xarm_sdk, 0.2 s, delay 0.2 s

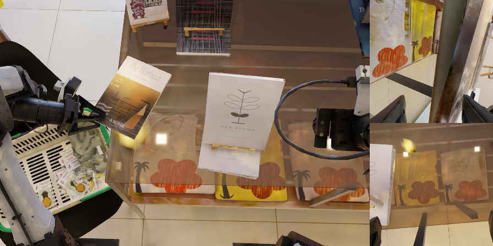R 243 -305 217, 47 -2 -88, -1 -100 2, 97. L 331 214 -6, 7 -88 -47, 12 -46 88, 51. Camera 6 -12 792, 37 0 -93, 3 -100 1
right.set_servo_cartesian([243.0, -304.9, 217.5, 178.8, -28.4, -0.1])
right.set_gripper_position(841)
left.set_servo_cartesian([330.8, 214.1, -5.7, 118.0, 4.1, 6.9])
left.set_gripper_position(444)

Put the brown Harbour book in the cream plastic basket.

right.set_servo_cartesian([242.9, -304.9, 217.5, 178.8, -28.4, -0.1])
right.set_gripper_position(850)
left.set_servo_cartesian([348.1, 212.3, 12.4, 117.5, -0.2, 8.4])
left.set_gripper_position(82)
